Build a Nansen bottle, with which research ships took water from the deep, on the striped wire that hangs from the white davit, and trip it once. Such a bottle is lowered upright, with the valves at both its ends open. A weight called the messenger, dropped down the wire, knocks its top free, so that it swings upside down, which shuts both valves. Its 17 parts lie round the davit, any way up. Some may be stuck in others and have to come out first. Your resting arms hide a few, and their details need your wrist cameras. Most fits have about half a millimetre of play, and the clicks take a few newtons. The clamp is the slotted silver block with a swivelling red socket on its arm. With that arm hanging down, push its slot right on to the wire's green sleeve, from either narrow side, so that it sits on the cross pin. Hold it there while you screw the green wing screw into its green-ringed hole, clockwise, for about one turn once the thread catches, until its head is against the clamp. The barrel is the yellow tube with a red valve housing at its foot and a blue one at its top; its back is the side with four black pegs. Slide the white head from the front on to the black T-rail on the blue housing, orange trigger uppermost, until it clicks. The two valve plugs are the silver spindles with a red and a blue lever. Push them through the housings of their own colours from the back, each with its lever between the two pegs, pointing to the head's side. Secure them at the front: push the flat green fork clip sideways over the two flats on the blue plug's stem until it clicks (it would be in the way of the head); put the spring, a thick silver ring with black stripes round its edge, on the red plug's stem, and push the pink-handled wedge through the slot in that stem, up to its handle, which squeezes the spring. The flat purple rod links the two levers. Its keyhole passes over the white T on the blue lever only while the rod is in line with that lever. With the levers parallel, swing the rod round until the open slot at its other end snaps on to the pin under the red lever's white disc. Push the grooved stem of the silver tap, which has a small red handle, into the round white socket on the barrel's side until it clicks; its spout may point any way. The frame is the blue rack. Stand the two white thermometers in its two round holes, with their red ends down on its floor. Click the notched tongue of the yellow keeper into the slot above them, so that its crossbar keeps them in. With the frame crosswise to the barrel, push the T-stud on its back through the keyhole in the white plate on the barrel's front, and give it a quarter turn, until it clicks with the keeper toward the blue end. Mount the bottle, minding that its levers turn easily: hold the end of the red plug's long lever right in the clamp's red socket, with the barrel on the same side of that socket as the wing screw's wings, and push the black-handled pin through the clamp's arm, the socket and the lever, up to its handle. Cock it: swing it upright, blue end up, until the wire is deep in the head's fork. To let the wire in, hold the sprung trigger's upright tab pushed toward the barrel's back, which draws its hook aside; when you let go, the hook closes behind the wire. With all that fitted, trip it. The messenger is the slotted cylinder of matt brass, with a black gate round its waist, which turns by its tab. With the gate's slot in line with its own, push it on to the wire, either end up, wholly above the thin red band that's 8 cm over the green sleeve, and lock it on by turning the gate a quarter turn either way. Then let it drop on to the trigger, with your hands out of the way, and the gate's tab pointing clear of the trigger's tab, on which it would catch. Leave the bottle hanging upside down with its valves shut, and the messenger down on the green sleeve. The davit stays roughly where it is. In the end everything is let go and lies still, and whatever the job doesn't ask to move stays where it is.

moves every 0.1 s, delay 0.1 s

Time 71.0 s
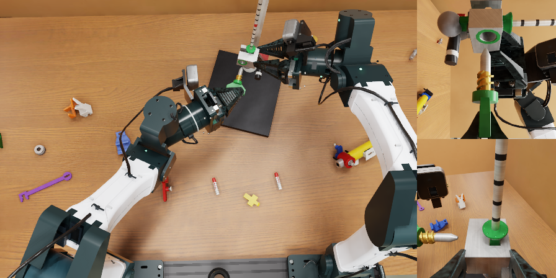C571 R526661352406522526526498597035 L519665334586502551504400498006

R498502498499499500490 L500497505
R498502497 L500497505
R497501497 L500497505
R497501496499498501490 L500497505
R496501496 L500497505
R496501495 L499498504
R496501495499497501490 L499500502
R496501494499497501490
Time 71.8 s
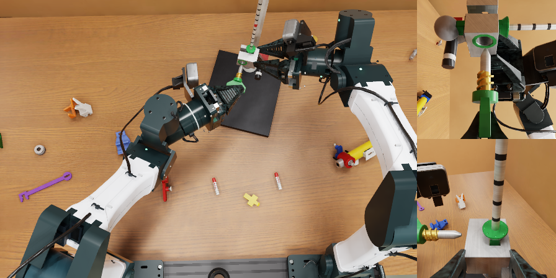C571 R526661352406522526526498597035 L519664335586502552504400498006

R495500495499497501490
R496500495499497501490
R496500495499497501490
R495500495499497501490
R496500495499497501490
R496500495499497501490
R496500495499497501490
R495500495499497501490
R496500495499497501490
R496500495
R496500496 L500500503
R496500496 L501500505
R496500496 L500500504
R496500496 L499500502
R496500496
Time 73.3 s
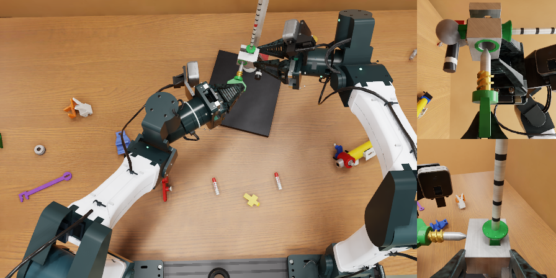C571 R526661352406522526526498597035 L520664336585503552504400498006

R496500496
R496500496
R496500496
R496500496
R496500496
R496500496 L501499502
R496500496 L502499504
R496500496 L501499503
R496500496
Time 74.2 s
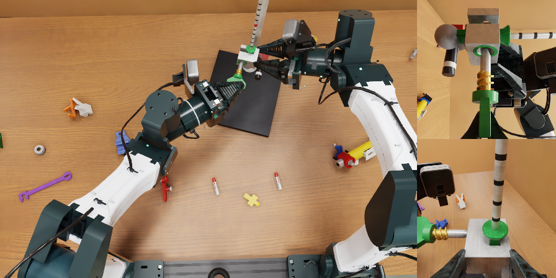C571 R526661352406522525526498597035 L520664337585502552504400498006

R496500496
R496500496
R496500496
R496500496
R496500496
R496500496
R496500496 L501500503
R496500496 L502500505
R496500496 L502501505
R496500496 L502501506
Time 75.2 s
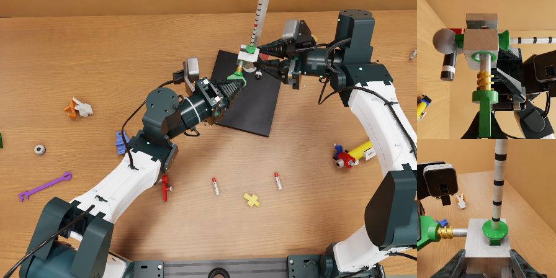C571 R526661352406522525526498597035 L520664339585502552504400498006

R496500496 L502500507
R496500496 L502500506
R496500496 L501501503
R496500496
R496500496
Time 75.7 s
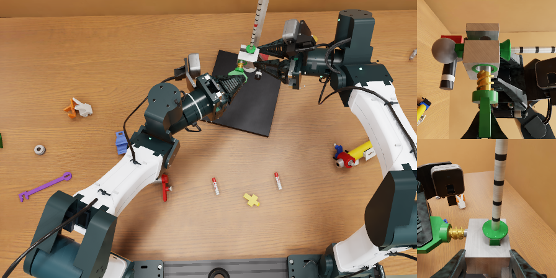C571 R526661352406522525526498597035 L521664341585503552504400498006

R496500496
R496500496
R496500496
R496500496
R496500496
R496500496
R496500496 L502500500
R496500496 L503500500500502501495
R496500496 L503499500
R496500496 L502499499
R496500496 L502500498
R496500496 L501501498
R496500496 L501500498
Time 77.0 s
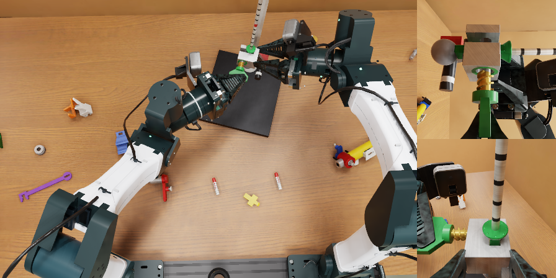C571 R526661352406522525526498597035 L521664341586503551504400499006

R496500496 L502500498
R496500496 L502501498
R496500496 L501500498
R496500496 L501500498
R496500496 L501501498
R496500496 L501500498
R496500496 L501500498
R496500496 L501500498
R496500496 L501501498
R496500496 L501500498
R496500496 L501500499
R496500496
R496500496
R496500496
R496500496
R496500496
R496500496
R496500496
R496500496 L502500500
R496500496
R496500496
R496500496
R496500496
R496500496
R496500496
R496500496
R496500496
R496500496
R496500496
R496500496
R496500496
R496500496
R496500496
R496500496
R496500496
R496500496
R496500496
R496500496
R496500496
R496500496
R496500496
R496500496
R496500496
R496500496
R496500496
R496500496
R496500496
R496500496 L500500500
R496500496 L500500501
R496500496
R496500496
R496500496
R496500496
R496500496
R496500496
R496500496
R496500496
R496500496 L501500501501501500495
R496500496 L502499503
R496500496 L502500502
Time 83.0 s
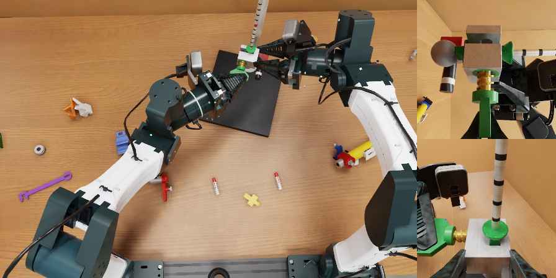C571 R526661352406522525526498597035 L521664342586503551505400498006

R496500496 L502500502
R496500496 L502500502
R496500496 L502500502
R496500496 L501500502
R496500496 L501500502
R496500496 L502499502
R496500496 L502499502
R496500496 L501499504
R496500496 L500499506501499500495
R496500496 L501499505
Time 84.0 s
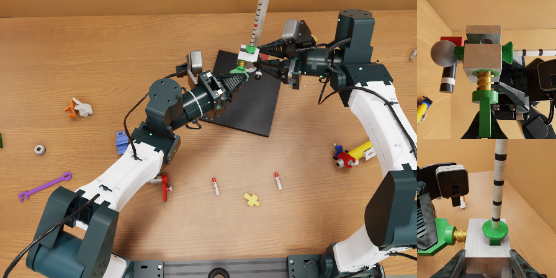C571 R526661352406522525526498597035 L521664342586503551505400498006

R496500496 L500500503
R496500496
R496500496
R496500496
R496500496
R496500496
R496500496
R496500496 L501500500
R496500496 L502500499500500500495
R496500496 L501500500500500500519
R496500496 L501500500500500500519
R496500496 L501500500500500500513
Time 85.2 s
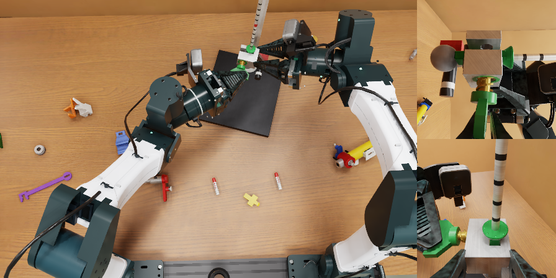C571 R526661352406522525526498597035 L522665343586503551505400498023

R496500496 L501498499
R496500496 L501498499
R496500496 L501498499
R496500496 L501498499
R496500496 L500498499
R496500496 L500498499
R496500496 L501498499
R496500496 L501498499
R496500496 L501498499
R496500496 L500498499
R496500496 L500498499
R496500496 L500498499
R496500496 L500498499
R496500496 L500498499
R496500496 L500498499
R496500496 L500498499
R496500496 L500498499
R496500496 L500498499
R496500496 L500498500
R496500496 L500498500
R496500496
R496500496 L500498500
R496500496 L500498500
R496500496
R496500496
R496500496 L500500497500497499500
R496500496 L500501496499494499500
R496500496 L499502497499487498500
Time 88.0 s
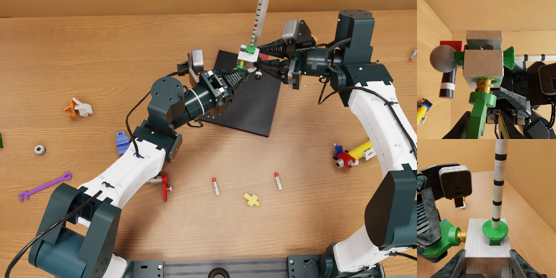C571 R526661352406522525526498597035 L523663343585502552504400497023

R496500496 L495505499498481498500
R496500496 L492510502496476498500
R496500496 L488511506495473497500
R496500496 L486510507495471497500
R496500496 L484511508495470497500
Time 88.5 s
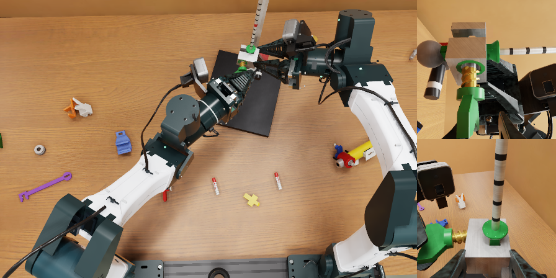C571 R526661352406522525526498597035 L524662342570499571503400496023

R496500496 L484509509496470496500
R496500496 L484508511497469496500
R496500496 L483511509496469497500
R496500496 L483515509495470497500
R496500496 L483515508495474498500
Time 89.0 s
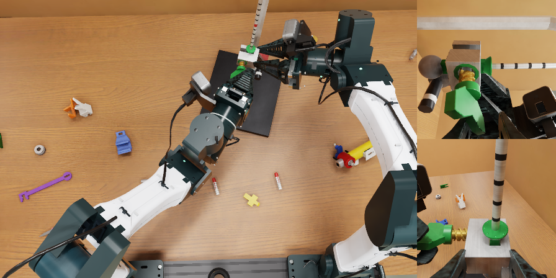C571 R526661352406522525526498597035 L523661343543497590500400497023

R496500496 L484512508496479498500
R496500496 L487509506497486499500
R496500496 L492510505498491499500
R496500496 L495511504498495500500
R496500496 L498511503498498500500
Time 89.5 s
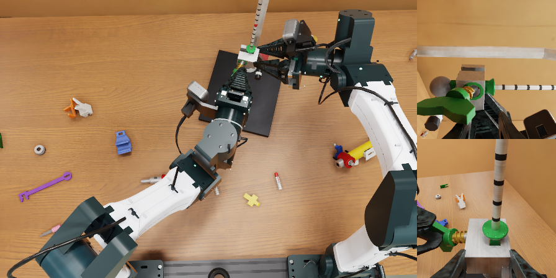C571 R526661352406522525526498597035 L519661344527497596499400498023

R496500496 L499511503
R496500496 L499511503
R496500496 L499511503
R496500496 L499511503
R496500496 L499511503
R496500496 L499511503
R496500496 L499511503
R496500496 L499511503
R496500496 L500511502
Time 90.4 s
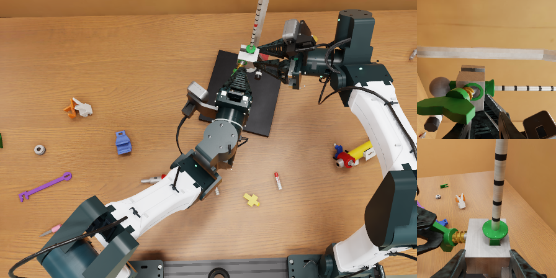C571 R526661352406522525526498597035 L519661344527497596497400497023

R496500496 L500510502497499501500
R496500496 L499508501
R496500496 L497504501
R496500496 L497501501
R496500496 L498501500
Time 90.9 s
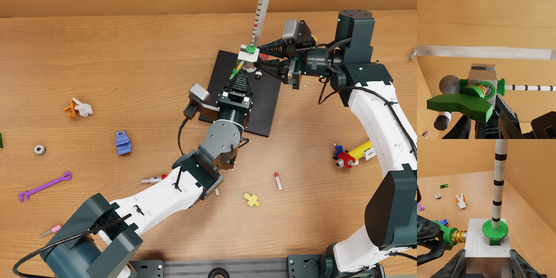C571 R526661352406522525526498597035 L520664344527499596498400500023

R496500496 L498501500
R496500496 L498501500
R496500496 L498501501
R496500496 L498501501
R496500496 L498501500
R496500496 L498501500
R496500496 L498500500
R496500496 L496501502500498501500
R496500496 L494501503500496501500
R496500496 L494500502500497501500
R496500496 L496499502
R496500496 L497498501
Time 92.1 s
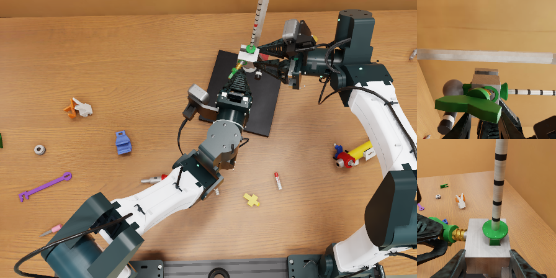C571 R526661352406522525526498597035 L519664345524500597498400500023

R496500496 L498498501
R496500496 L498498501
R496500496 L498498501
R496500496 L498498501
R496500496 L498498501
R496500496 L498498501
R496500496 L498498501
R496500496 L498498500
R496500496 L498498500
R496500496 L499498500
R496500496 L498498500
R496500496 L498498500
R496500496 L499498500
R496500496 L499498500
R496500496 L498498500
R496500496 L498498500
R496500496 L499498500
R496500496 L499498500
R496500496 L499498500
R496500496 L498498500
R496500496 L499498500
R496500496 L499498500
R496500496 L498498499501498501500
R496500496 L497497499501497501500
R496500496 L497497499501497501500
R496500496 L498497498
R496500496 L500497498
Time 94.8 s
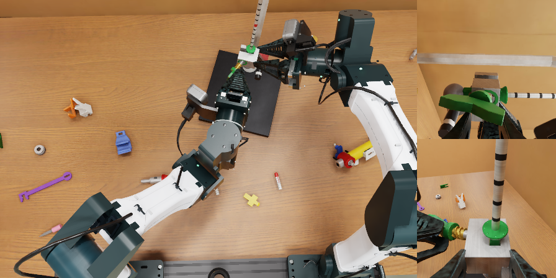C571 R526661352406522525526498597035 L518664345523500597499400500023

R496500496 L500497498
R496500496 L500497498
R496500496 L500497498
R496500496 L500497498
R496500496 L499497499
R496500496 L499497499
R496500496 L499497499
R496500496 L500497499
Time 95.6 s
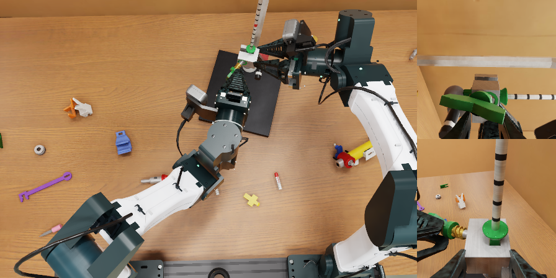C571 R526661352406522525526498597035 L517664345521500598500400500023

R496500496 L500497499
R496500496 L500497499
R496500496 L500497499
R496500496 L500497499
R496500496 L500497499
R496500496 L500497499
R496500496 L500498499
R496500496 L501498499
R496500496 L501498499
R496500496 L501498499
R496500496 L501498499
R496500496 L501498499
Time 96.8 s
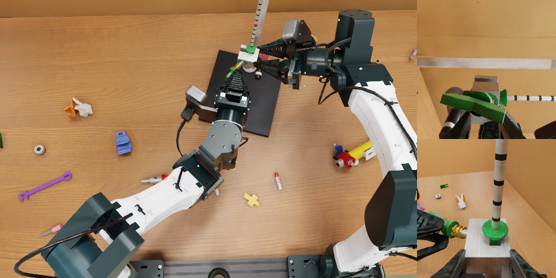C571 R526661352406522525526498597035 L517664345520500598500400500023

R496500496 L501498499
R496500496 L501498499
R496500496 L502498499
R496500496 L503497498
R496500496 L503497498
R496500496 L503498498
R496500496 L503498499
R496500496 L503498499
R496500496 L503498499
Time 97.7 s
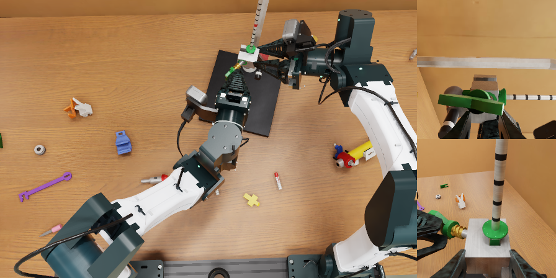C571 R526661352406522525526498597035 L517664345520499598500400500023

R496500496 L503498499
R496500496 L503498499
R496500496 L502498499
R496500496 L502498500
R496500496 L501498500
R496500496
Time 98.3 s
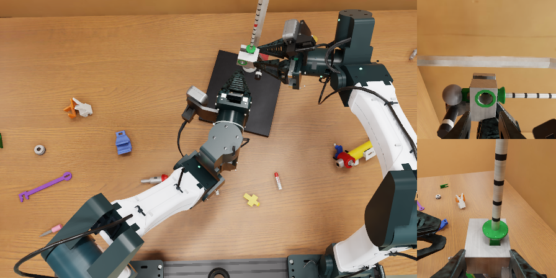C571 R526661352406522525526498597035 L518664344520499598500400499023

R496500496
R496500496
R496500496
R496500496
R496500496
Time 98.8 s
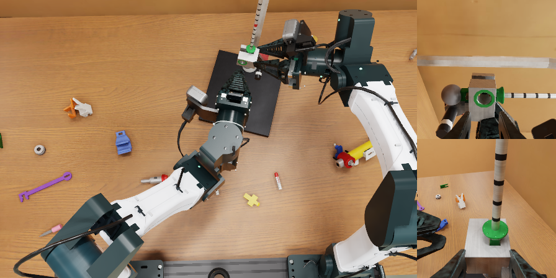C571 R526661352406522525526498597035 L517663344520499598499400499023

R496500496
R496500496
R496500496 L501501500500501499476
R496500496 L501501500500501499476
R496500496 L501501500500501500494
R496500496
R496500496
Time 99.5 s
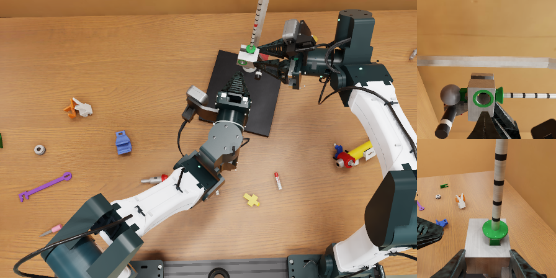C571 R526661352406522525526498597035 L518663344520499598499400499000

R496500496
R496500496
R496500496
R496500496
R496500496
R496500496
R496500496
R496500496
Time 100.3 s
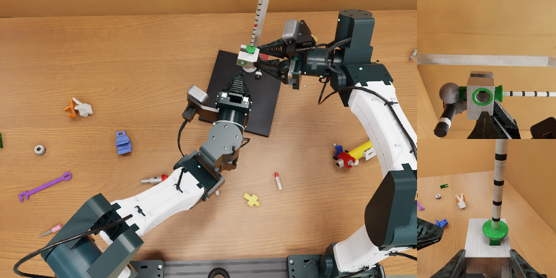C571 R526661352406522525526498597035 L518663344522498598499400499000

R496500496 L499502501
R496500496 L499502500
R496500496
R496500496 L500502500
R496500496
R496500496 L499502500
R496500496 L499502500
R496500496 L500502500
R496500496
R496500496
R496500496 L499502500
R496500496 L499502500
R496500496
R496500496 L500502500
R496500496 L500502500
R496500496
R496500496
R496500496
R496500496 L497504496
R496500496 L494506492498500501500
R496500496 L493507490
R496500496 L494506489
R496500496 L496508487
R496500496 L496510484
R496500496 L497511481497499505500
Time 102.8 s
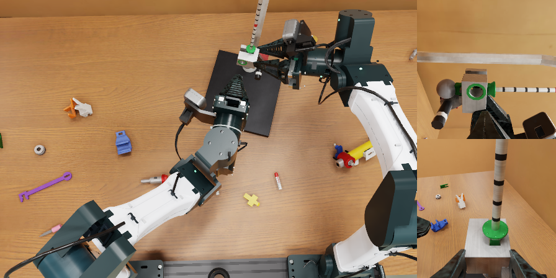C571 R526661352406522525526498597035 L517662340523498597498400498000

R496500496 L497512479496499507500
R496500496 L501501478497499510500
R496500496 L503489478498499511500
R496500496 L504487475498499515500
R496500496 L504486475498500518500
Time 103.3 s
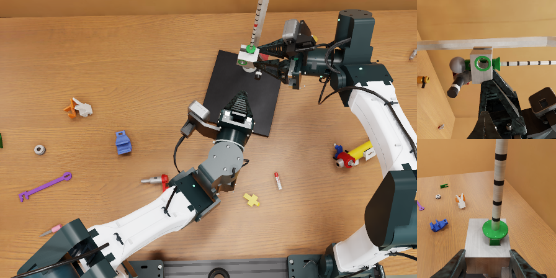C571 R526661352406522525526498597035 L520662331527507596512401503000

R496500496 L502488478499501521500
R496500496 L501492483500501522500
R496500496 L501502492499502524500
R496500496 L503511500498504525500
R496500496 L502516505498505525500
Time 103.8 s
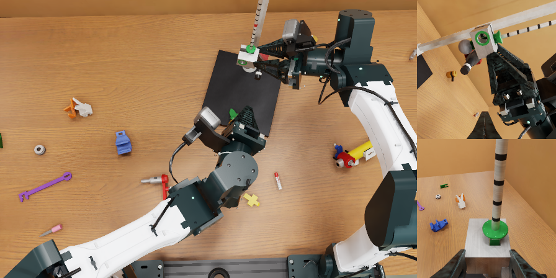C571 R526661352406522525526498597035 L521663324529520594542409507000

R496500496 L504518507497507525500
R496500496 L505522507496508526540
R496500496 L504523508496509526540
R496500496 L503522507496510525522
R496500496 L502522507495510525500
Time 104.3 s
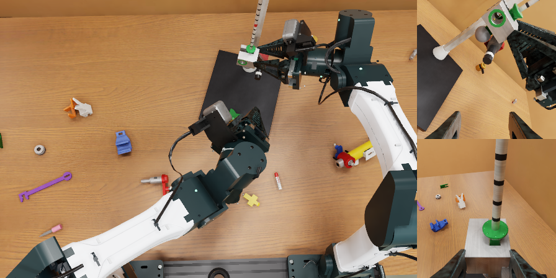C571 R526661352406522525526498597035 L522670324531536588569428505039

R496500496 L501522505495511524500
R496500496 L501522505495511523500
R496500496 L499523504494512523500
R496500496 L499523503494512523500
R496500496 L498523502493513522500
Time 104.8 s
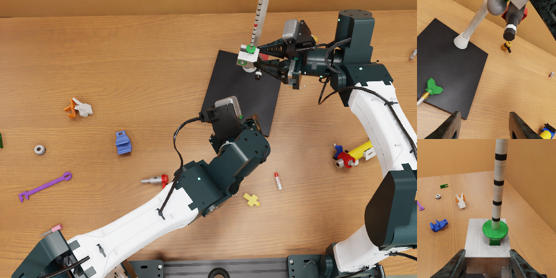C571 R526661352406522525526498597035 L522679324530553579588452499039

R496500496 L497523501493514522500
R496500496 L496523501492514521500
R496500496 L495522500492515520500
R496500496 L494522499492515519500
R496500496 L493522498491516519500
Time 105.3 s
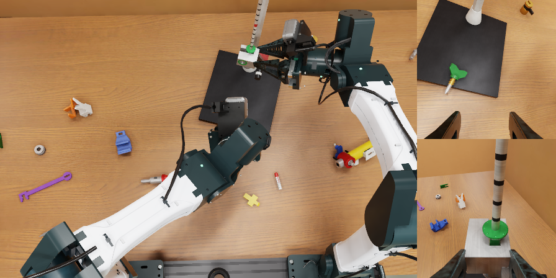C571 R526661352406522525526498597035 L519687322527570566596476486039

R496500496 L493525503490517519500
R496500496 L494527508490517518500
R496500496 L493533515490517517500
R496500496 L492538519489518516500
R496500496 L494529515492514512500
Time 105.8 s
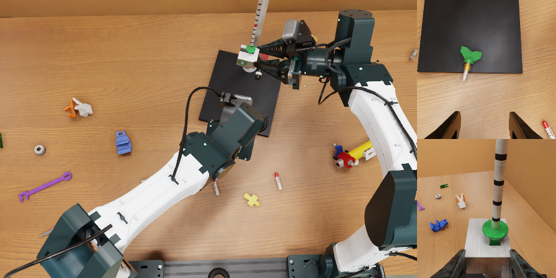C571 R526661352406522525526498597035 L516698325522584550595494469039

R496500496 L497527517494512508500
R496500496 L499524518496510506500
R496500496 L498525520496509505500
R496500496 L497522517497507504500
R496500496 L498518513498505503500
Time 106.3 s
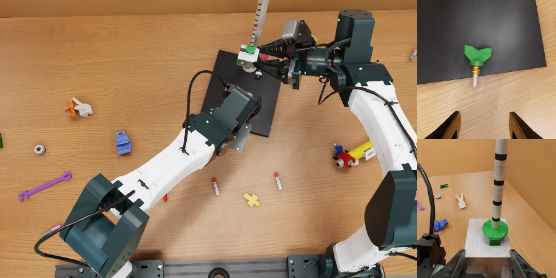C571 R526661352406522525526498597035 L515708331521589541590499457039

R496500496 L498516511498504503500
R496500496 L498516510498503503500
R496500496 L497515510498502502500
R496500496 L496514509
R496500496 L497511509498500502500
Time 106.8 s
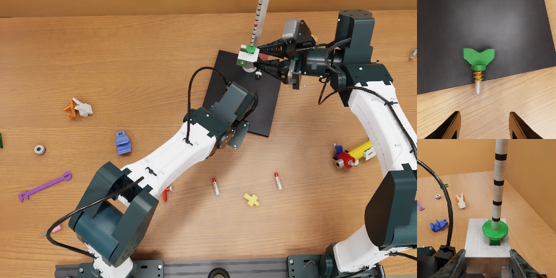C571 R526661352406522525526498597035 L515712334521590539588499453039

R496500496 L497513507498500502500
R496500496 L497515506498500502500
R496500496 L495514504498499502500
R496500496 L495512504498499502500
R496500496 L495511503498499502500
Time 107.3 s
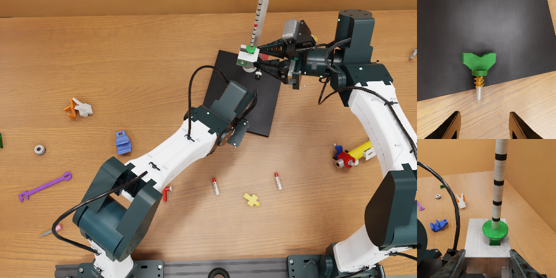C571 R526661352406522525526498597035 L515714335521590538588499452039

R496500496 L496510503498499502500
R496500496 L496510503498499502500
R496500496 L496509503
R496500496 L496509504
R496500496 L496508504
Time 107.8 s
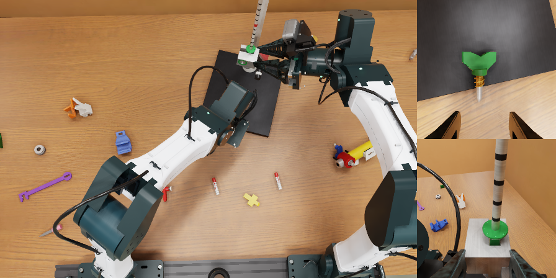C571 R526661352406522525526498597035 L515714335521590537587500451039

R496500496 L496508504
R496500496 L496507504
R496500496 L496507504
R496500496 L496507504
R496500496 L496507504
R496500496 L496507504
R496500496 L496507502
R496500496 L497504501
R496500496 L498502500
R496500496
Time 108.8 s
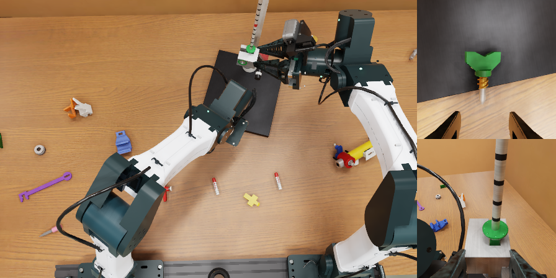C571 R526661352406522525526498597035 L514716336520591537588500452039

R496500496
R496500496
R496500496
R496500496
R496500496 L499504502
R496500496 L500507503
R496500496 L501511505500501501495
R496500496 L503511506500501500495
R496500496 L503507506
R496500496 L504505506
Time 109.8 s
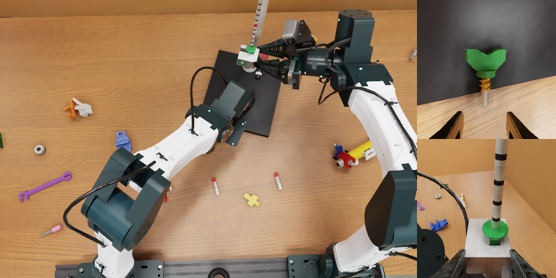C571 R526661352406522525526498597035 L514721336518592535588501452035

R496500496 L505503506
R496500496 L505505506
R496500496 L504504504501501499500
R496500496 L503505504
R496500496 L504504505
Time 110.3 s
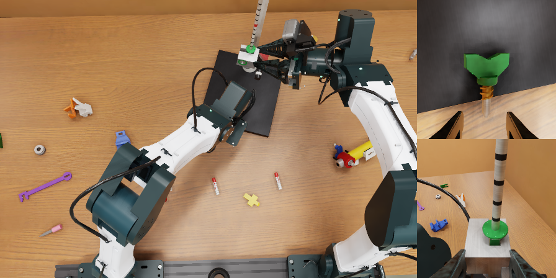C571 R526661352406522525526498597035 L514723337519592535588501452035

R496500496 L503503504
R496500496 L503502503
R496500496 L503499503
R496500496 L503498503
R496500496 L503498502
R496500496 L504498502
R496500496 L504498502
R496500496 L504498502
R496500496 L503498502
R496500496 L503498502
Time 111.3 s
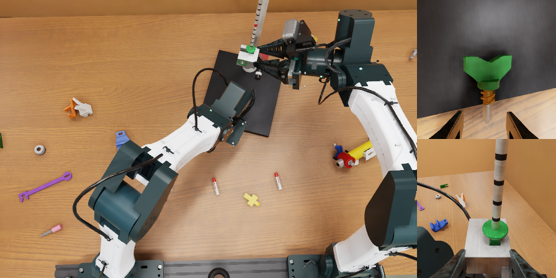C571 R526661352406522525526498597035 L514724338519592535587501452035

R496500496 L503499501
R496500496 L503498501
R496500496 L503499501
R496500496 L503499501
R496500496 L503499501
R496500496 L502499501
R496500496 L502499501
R496500496 L502499501
R496500496 L502499501
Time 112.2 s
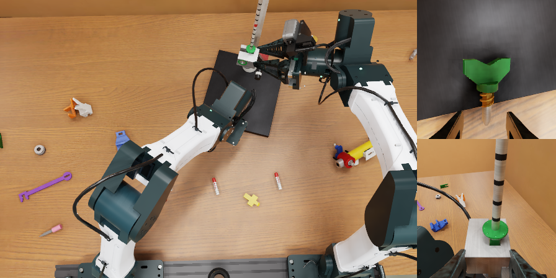C571 R526661352406522525526498597035 L515724339519591536587500451035

R496500496 L502499501
R496500496
R496500496
R496500496 L502502501
R496500496 L502504502
R496500496 L502507502
R496500496 L502508502
R496500496 L502508503
R496500496 L502507503
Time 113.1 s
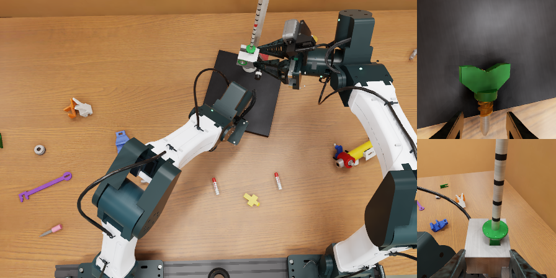C571 R526661352406522525526498597035 L516727339519591536587500451035

R496500496 L502506503
R496500496 L501505503
R496500496 L501504502
R496500496 L499504500
R496500496 L498504499
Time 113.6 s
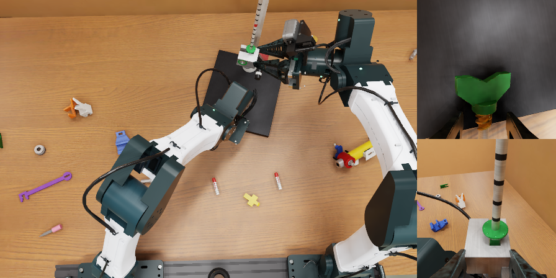C571 R526661352406522525526498597035 L517728341520591536587500451035

R496500496 L498504499
R496500496 L498504499
R496500496 L498504499
R496500496 L498504499
R496500496 L498504499
R496500496 L498504498
R496500496 L498504498
R496500496 L498503498
R496500496 L498504498
R496500496 L498504498
R496500496 L498504498
R496500496 L498504498
R496500496 L498504498
R496500496 L498503498
R496500496 L498504498
R496500496 L498503498
R496500496 L498503498
R496500496 L498503498
R496500496 L498503498
R496500496 L498503498
R496500496 L498503498
R496500496 L498503498
R496500496 L498503498499500501465
R496500496 L498503498499500501465
R496500496 L500503497498500501489
R496500496 L501503496498501501489
